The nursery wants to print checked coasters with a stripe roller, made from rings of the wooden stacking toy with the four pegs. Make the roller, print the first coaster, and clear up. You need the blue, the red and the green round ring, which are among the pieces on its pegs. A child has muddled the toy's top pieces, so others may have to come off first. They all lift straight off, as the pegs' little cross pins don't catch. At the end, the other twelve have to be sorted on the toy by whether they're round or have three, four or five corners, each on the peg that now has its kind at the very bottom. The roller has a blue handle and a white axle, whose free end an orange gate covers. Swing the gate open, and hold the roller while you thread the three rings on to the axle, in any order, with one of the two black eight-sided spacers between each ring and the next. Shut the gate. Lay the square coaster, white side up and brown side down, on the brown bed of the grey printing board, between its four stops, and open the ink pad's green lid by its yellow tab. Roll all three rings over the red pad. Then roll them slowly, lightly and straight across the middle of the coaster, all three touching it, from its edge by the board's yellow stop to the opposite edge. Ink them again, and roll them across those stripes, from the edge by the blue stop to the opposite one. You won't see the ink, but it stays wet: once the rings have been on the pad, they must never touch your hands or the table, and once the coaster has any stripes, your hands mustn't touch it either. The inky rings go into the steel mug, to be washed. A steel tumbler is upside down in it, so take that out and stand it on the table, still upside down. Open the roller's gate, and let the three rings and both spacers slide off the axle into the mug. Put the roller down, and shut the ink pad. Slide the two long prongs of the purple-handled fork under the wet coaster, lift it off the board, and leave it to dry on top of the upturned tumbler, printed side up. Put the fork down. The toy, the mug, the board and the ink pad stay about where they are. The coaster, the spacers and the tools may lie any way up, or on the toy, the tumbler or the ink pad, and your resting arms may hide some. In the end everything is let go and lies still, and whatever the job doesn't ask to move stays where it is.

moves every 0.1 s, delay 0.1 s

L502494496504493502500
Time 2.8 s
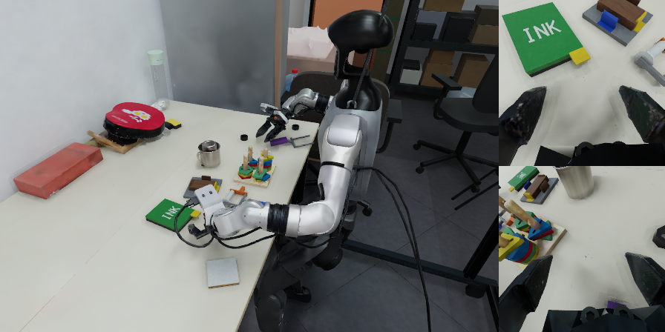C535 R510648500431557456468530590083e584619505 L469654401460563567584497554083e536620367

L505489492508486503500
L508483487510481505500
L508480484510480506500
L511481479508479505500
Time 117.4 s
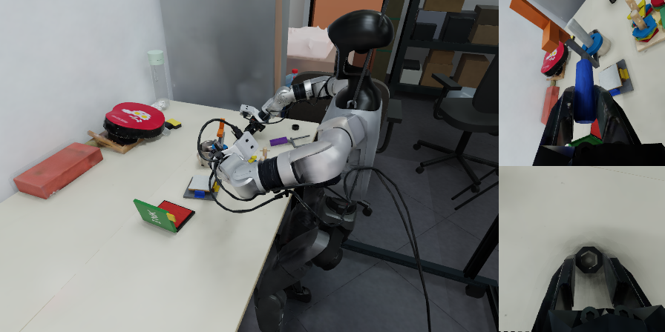C535 R493658522435576506509501600028e565602514 L478612419470537588557581486020e530580362

R500501498500499499481
R500489498
R501477498
R501480498
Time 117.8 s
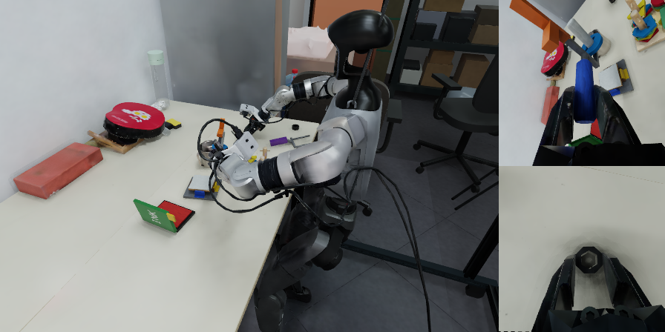C535 R493656523436577506509500600028e565601514 L478612419470537588557581486020e530580362

R499489498
R498496499
R498496500
R499497500
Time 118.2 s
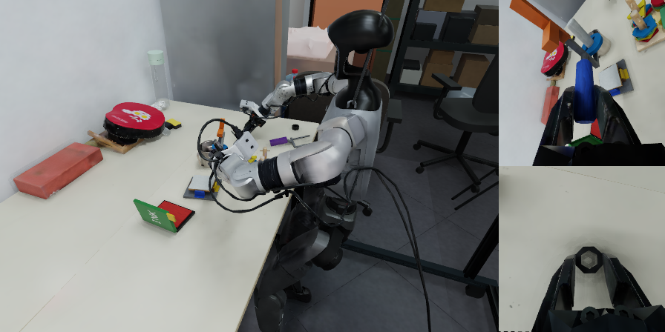C535 R493653522436577505508500600028e565599515 L478612419470537588557581486020e530580362

R499497500
R499497501
hold
hold
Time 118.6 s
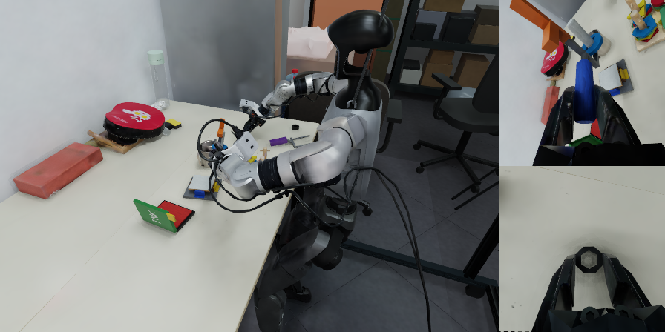C535 R493652522436577505508500600028e565598515 L478612419470537588557581486020e530580362

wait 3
R491487494499493499490
R483474487498485498490
R481469481498480496490
R486475477498480493490
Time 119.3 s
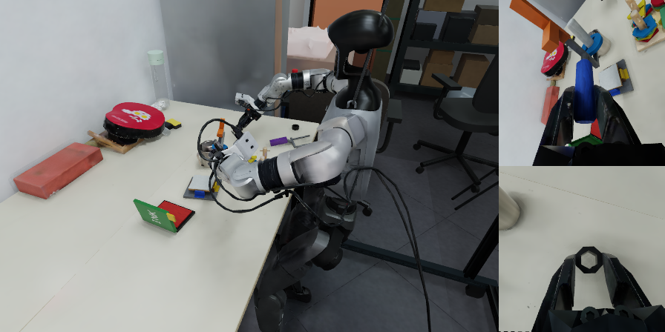C535 R486642517435576493493503600028e560594514 L478612419470537588557581486020e530580362

R489476471498480493490
R490475467498480493490
R492474461498479494490
R493474457498479494490
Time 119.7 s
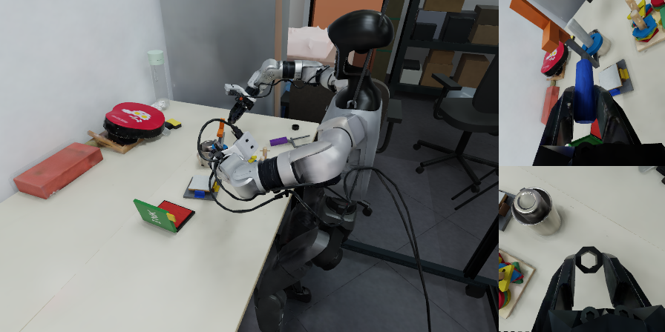C535 R481630505443578474468507594028e551587511 L478612419470537588557581486020e530580362

R496475453498480494490
R496475451499482494490
R499480456499485495490
R500484462500488496490
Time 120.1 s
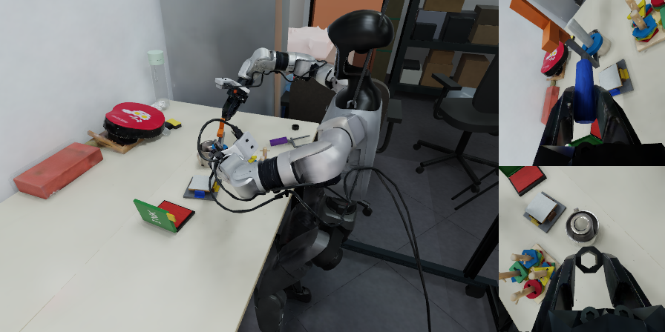C535 R478620489453579461448511585028e545581506 L478612419470537588557581486020e530580362

R500486466500489496490
R500492478500493497490
R500493479500494498490
R500490474500493498490
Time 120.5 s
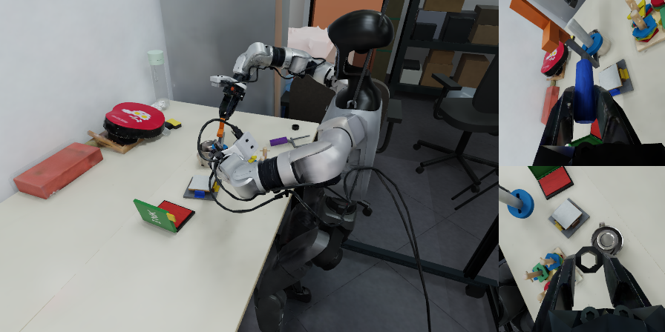C535 R478614477461580454438515577028e540577502 L478612419470537588557581486020e530580362

R499485464500490498490
R500492477500494498490
R501493478500495498490
R501491473500494498490
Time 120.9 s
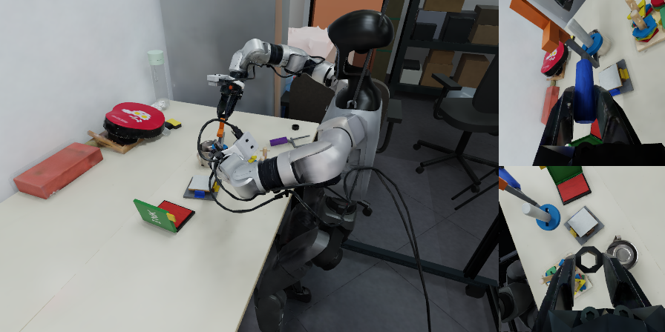C535 R478610466467580449431516571028e536574496 L478612419470537588557581486020e530580362

R501486464500491498490
R500492477500494498490
R500494480501496498490
R500494480501496499490
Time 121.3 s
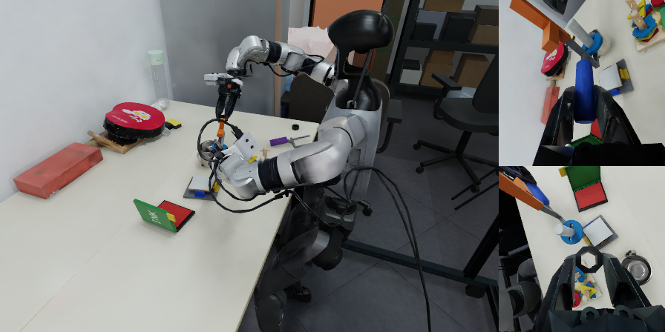C535 R479605456473579445425519564028e533571491 L478612419470537588557581486020e530580362

R501493476501495499490
R500494481501496499490
R500496485501497499490
R499499489501498499490
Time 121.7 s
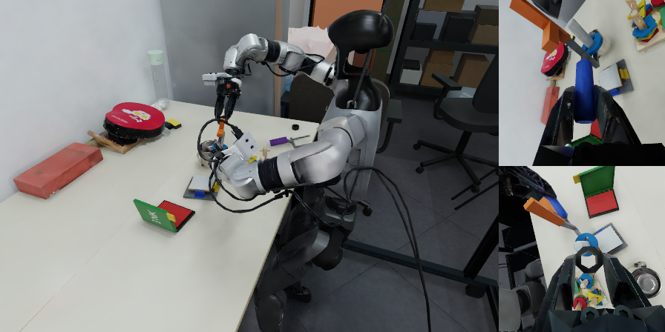C535 R479602447477579443422520559028e531569485 L478612419470537588557581486020e530580362

R499502491502498499490
R498503493
R498503494502499500490
R498503494502499501490
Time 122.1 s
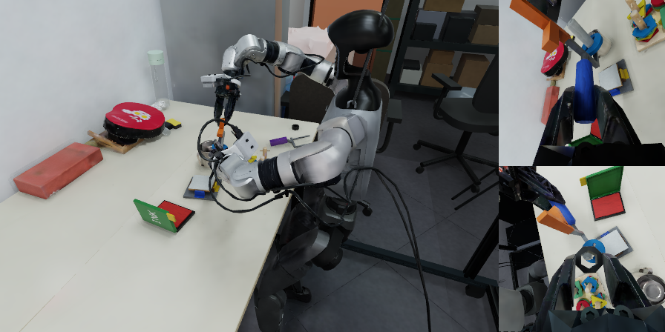C535 R480602443480579442420522557028e530569481 L478612419470537588557581486020e530580362

R498502493502498501490
R498502494
R498501497
R498502500
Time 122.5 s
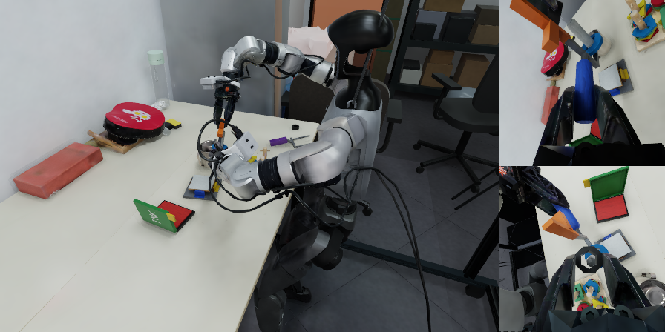C535 R480602441481579441419521555028e530569480 L478612419470537588557581486020e530580362

R498502501
R498502501
R498502501
R498502501
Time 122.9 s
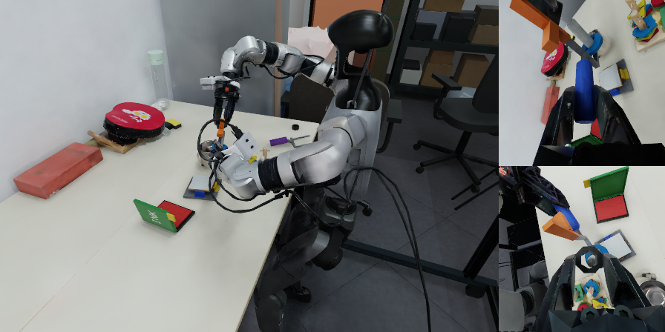C535 R479602440481579441419521555028e530569480 L478612419470537588557581486020e530580362

R499502501
hold
hold
hold
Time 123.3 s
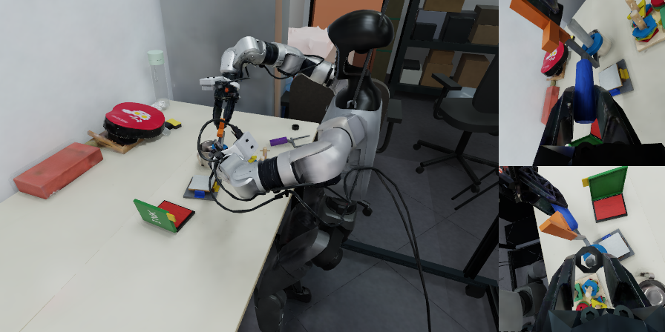C535 R479602441480579443419520555028e530569479 L478612419470537588557581486020e530580362

hold
R499503501500499499490
R498505502
R498506503
R499506502
R500507501
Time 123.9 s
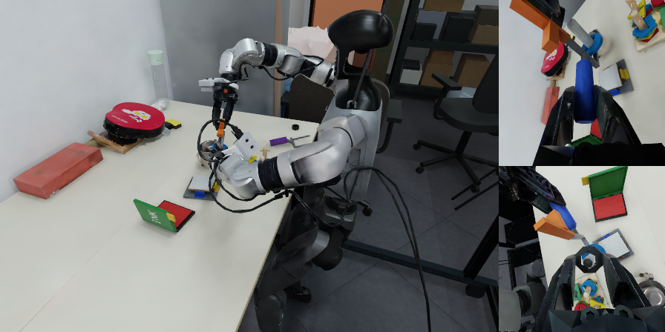C535 R478604441481580443419520555028e529570479 L478612419470537588557581486020e530580362

R502505501
R503503500
R505502500
R505502499
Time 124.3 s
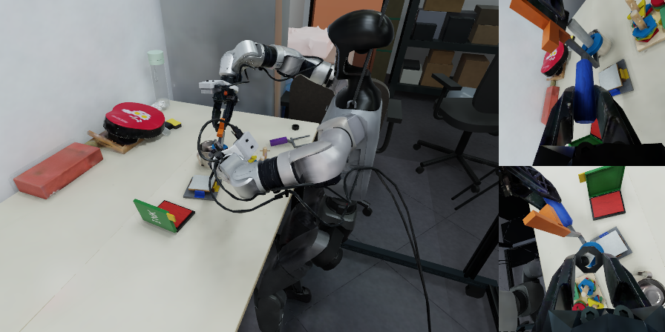C535 R478605442480580444419519556028e530571481 L478612419470537588557581486020e530580362

R505502499498500506490
R504502498496501514490
R505502497495501520490
R505501495496501521490
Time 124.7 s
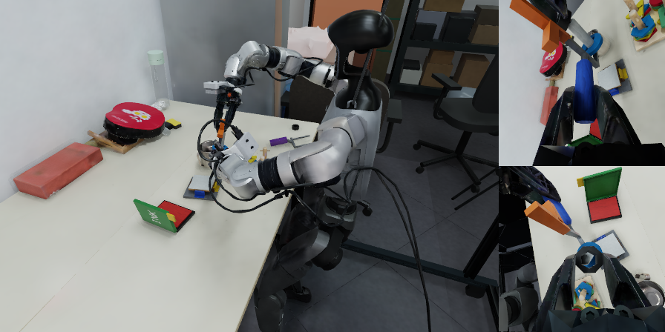C535 R479606443471576442418512556028e531574488 L478613419470538587558580484020e530580363

R505500492496500521490 L500497500
R505500493496500519490 L500496501
R504501493497499512490 L500496502
R503503493498498505490 L500496502
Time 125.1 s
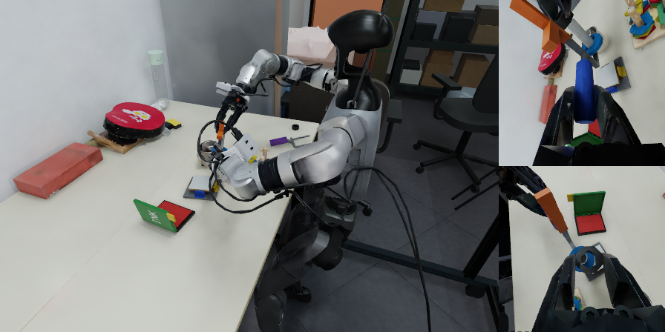C535 R479607443451564441419493559028e535582497 L477614418470539587558580484020e530580362

R503504495 L501496502
R504505496 L501497502
R505505497 L502497502
R504506498 L502498502
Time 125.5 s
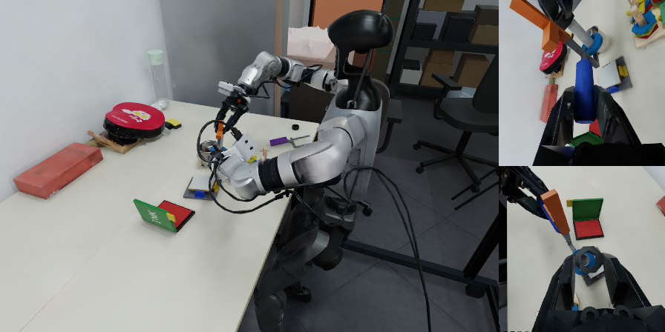C535 R479607442449561440419491559028e536584498 L477613418469539587558580485020e530580362

R504506498 L501498502
R504506498 L501498501
R504506498 L500498501
R500500500500500500490 L501499502
hold
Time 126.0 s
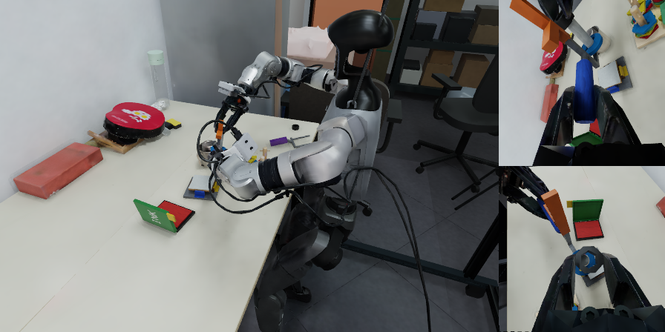C535 R478606442449561439419490558028e536584498 L477613418469538587558580485020e530580362

hold
R502502499
R502503499
R503500499501499491490
R504498498503498482490
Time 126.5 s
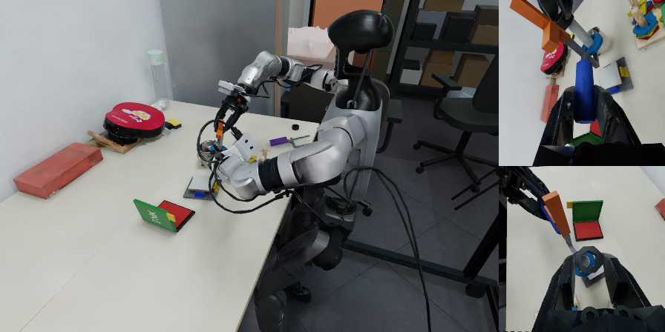C535 R478605441449561439419490558028e535582497 L477613418469537587557581486020e530580362

R504499500504499476490
R504501502503500474490 L498504496
R503501504503500474490 L497505495497498499490
R502499505503500474490 L497506495497498499490
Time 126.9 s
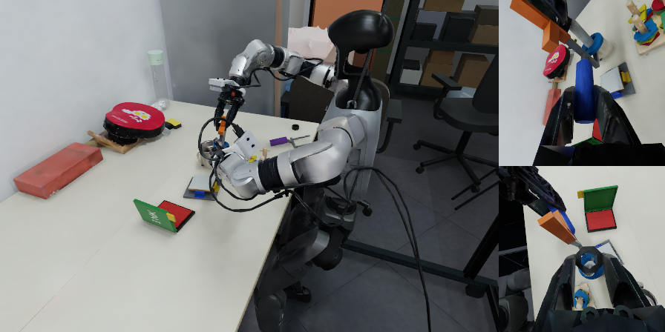C535 R479603439469575441416508554028e531574488 L478611420471535589556582487020e530580362

R499500508502502483490 L497506496497498499490
R497501510501503493490 L499505497
R498501508 L500504498
R500501502 L500503498
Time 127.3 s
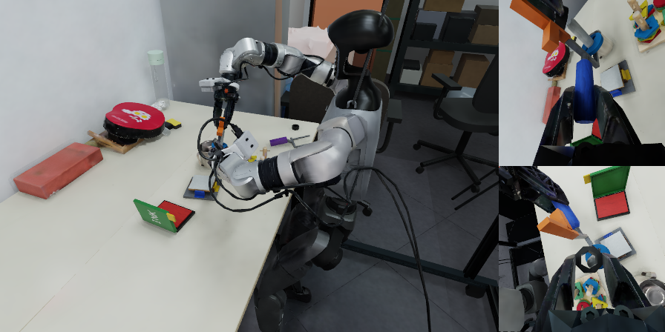C535 R480603440483580443419522554028e529569477 L477612419469536588557581486020e530580362

R500501502 L500503498
L501502499
hold
hold
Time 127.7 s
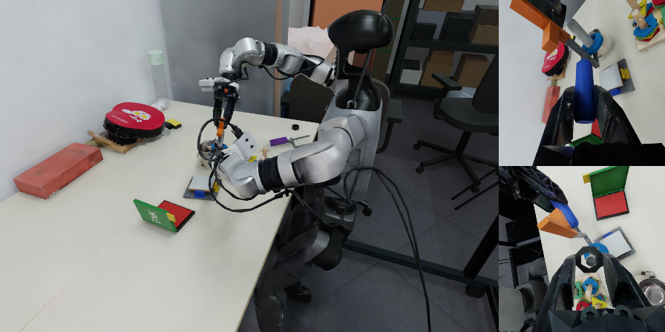C535 R479603441483581443419521555028e529569478 L477612419469537588557581486020e530580362

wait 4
R499503500
R497505501499500501490
R498505500
R499504499
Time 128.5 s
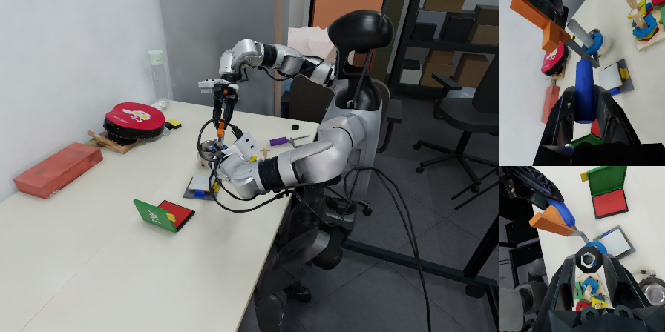C535 R479605442482580443420521556028e529570479 L477612419469537588557581486020e530580362

R502502498
R503502499
R504501498
R505501498
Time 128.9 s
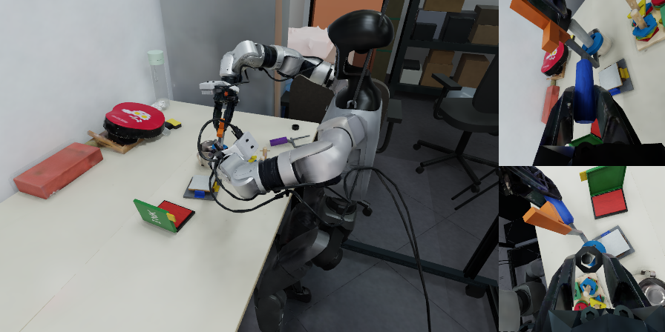C535 R479606442481580443420521556028e529571481 L478612419469537588557581485020e530580362

R504501498498501508490
R503502498497502515490
R503501496497501520490
R502500496498501522490 L498498500
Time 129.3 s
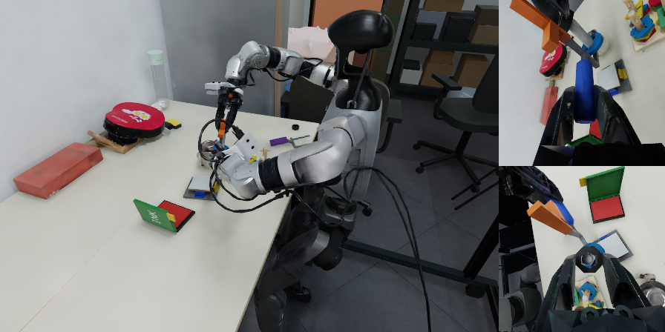C535 R480607442472575440419514556028e531575488 L478613419470538587558580484020e530580362

R501499496497501522490 L498497501
R501500497497501521490 L498497501
R500500497498501513490 L498497501
R499498497499500507490 L499498500
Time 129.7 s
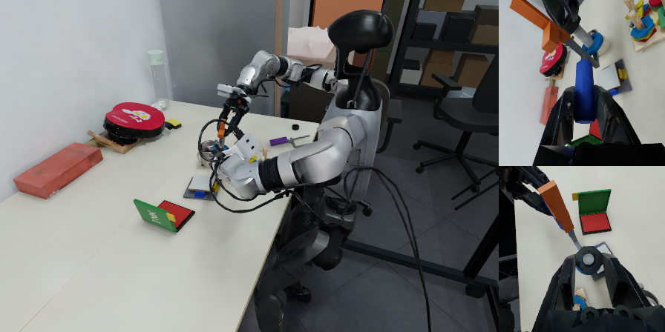C535 R481608442454565439418497558028e535583497 L478613419470538588557580485020e530580362

R499497498 L499498499
R500497498 L499499499
R500498498
R500498498
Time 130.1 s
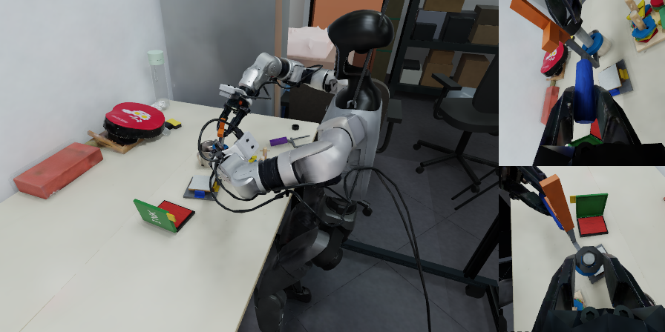C535 R480608441452563439419494558028e536585498 L478612419470537588557581485020e530580362

R500498498
R501498498
R501499498
R501499499
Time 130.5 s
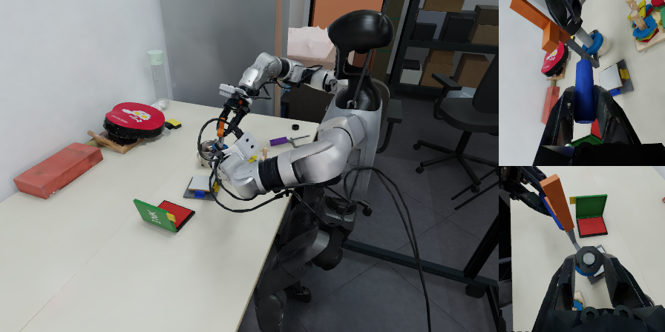C535 R480608441451563439419493558028e536585498 L478612419470537588557581486020e530580362

hold
hold
R499506499
R498514498
R496519497
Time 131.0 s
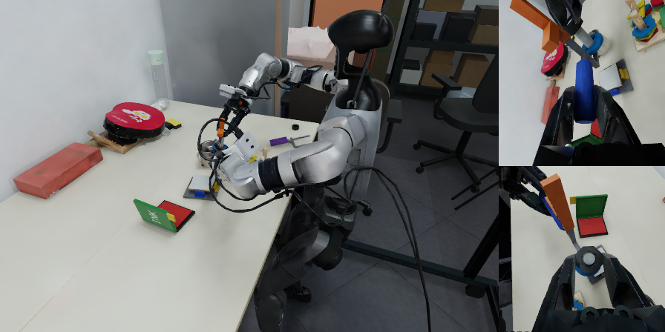C535 R480609441451562439419494558028e536585498 L478612419470537588557581485020e530580362

R496520498
R497513499501500500514
R499506500500500500509
R499503500500500500506
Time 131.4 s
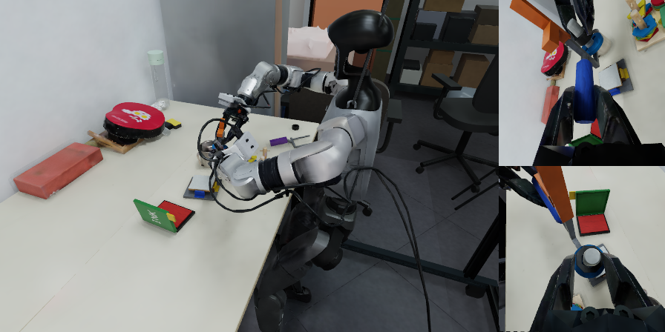C535 R479614440451562439419493558034e535589498 L477612419469537588557581486020e530580362

R498501501
R498500501
hold
R501486502
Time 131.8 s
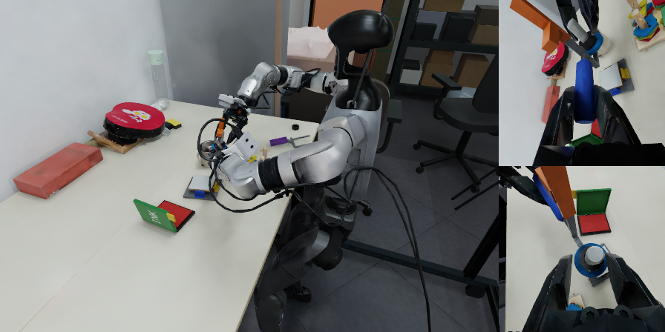C535 R479615440452562439418494557037e535588498 L477612419469537588557581486020e530580362

R504472504
R515475511496503498518
R524485516492506497518
R530502518491508497509
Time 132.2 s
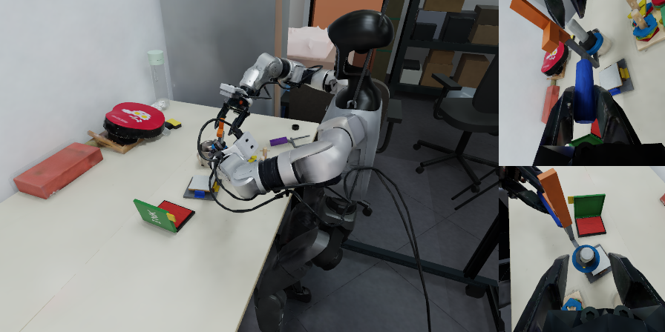C535 R481608444449561439421495561049e538586500 L477612419469537588557581486020e530580362

R531511515492508498500
R530516515492509499500
R521508508494505501500
R520507508496506501500
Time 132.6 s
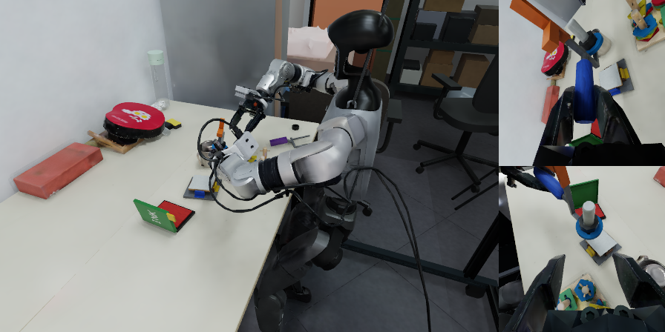C535 R491614452444558441429503570054e548594509 L477612419469537588557581486020e530580362

R522511512497509501500e527518510
R528518518497512499500e537520511
R520508510498508501500
R518507511501508501500
